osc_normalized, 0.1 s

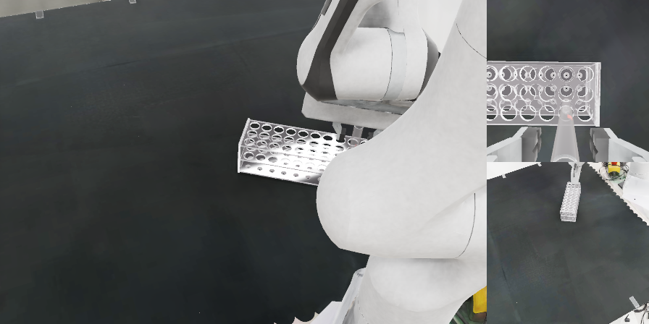R 324 -133 131, 0 0 -100, -57 -82 0, 39. Camera -234 319 734, 66 -28 -70, -37 -93 2

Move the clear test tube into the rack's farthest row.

[-0.001, -0.001, 0.002, 0.000, 0.000, 0.000, 0.16]
